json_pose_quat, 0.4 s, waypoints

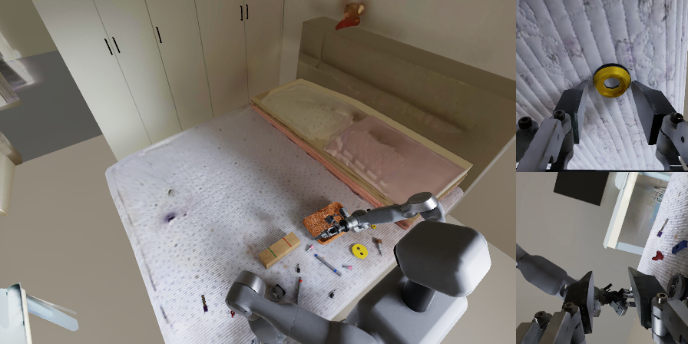R 441 -130 258, 17 99 4, 40 -3 -91, 33. L 248 398 13, 8 25 -97, -95 30 0, 38. Camera 41 520 1495, 56 -40 -73, -58 -81 0
{"right": {"position": [0.441, -0.130, 0.258], "rotation": [0.690, -0.688, -0.086, -0.207], "gripper": 0.033}, "left": {"position": [0.248, 0.398, 0.013], "rotation": [0.105, -0.585, 0.800, 0.079], "gripper": 0.038}}

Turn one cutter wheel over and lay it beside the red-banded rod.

{"right": {"gripper": 0.034}, "left": {"position": [0.246, 0.397, 0.010], "rotation": [0.100, -0.585, 0.801, 0.078], "gripper": 0.012}}
